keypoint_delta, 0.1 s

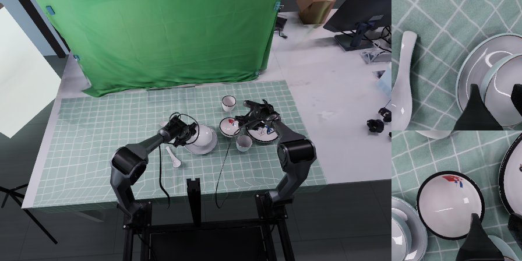R 220 936 569, -16 95 25, 96 21 -19, 41. L -59 943 512, 12 95 28, 70 -29 66, 43. Camera 1022, -2 86 50, 100 2 0

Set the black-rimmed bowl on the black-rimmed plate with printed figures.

R500500500505500499496498501 L487490526502496517503507469
